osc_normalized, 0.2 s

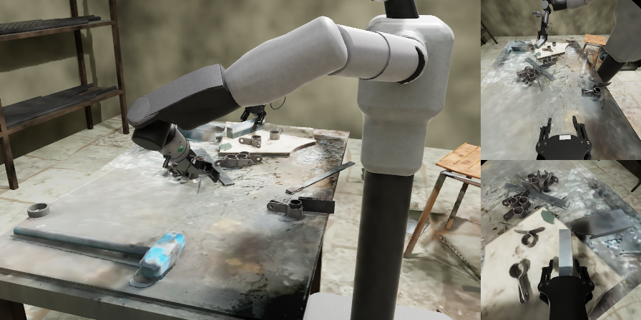R 499 -372 47, 30 56 -77, 88 -48 -1, 55. L 415 320 136, -8 -70 -71, -99 11 0, 56. Camera 37 1234 565, 27 -89 -37, -96 -29 -1

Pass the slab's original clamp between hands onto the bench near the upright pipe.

[-0.035, -0.015, 0.132, -0.008, 0.001, 0.023, -0.58, 0.000, 0.000, 0.000, 0.000, 0.000, 0.000, -0.60]
